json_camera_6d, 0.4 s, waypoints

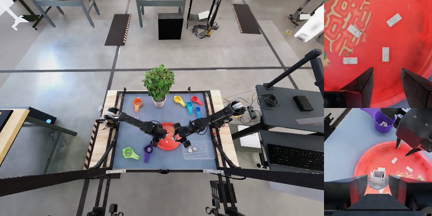R 102 235 877, -58 53 62, -44 -84 31, 32. L -24 248 964, 29 48 83, -26 87 -41, 29. Camera 1035, 0 -43 -90
{"right": {"position": [0.102, 0.235, 0.877], "rotation": [-0.687, 0.096, -0.720, -0.442, -0.842, 0.309], "gripper": 0.032}, "left": {"position": [-0.024, 0.248, 0.964], "rotation": [0.919, 0.100, -0.380, -0.264, 0.874, -0.409], "gripper": 0.029}}

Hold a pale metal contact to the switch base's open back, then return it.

{"right": {"position": [0.103, 0.236, 0.877], "rotation": [-0.686, 0.100, -0.721, -0.445, -0.841, 0.307], "gripper": 0.000}, "left": {"position": [-0.019, 0.252, 0.968], "rotation": [0.917, 0.106, -0.384, -0.271, 0.872, -0.407], "gripper": 0.020}}
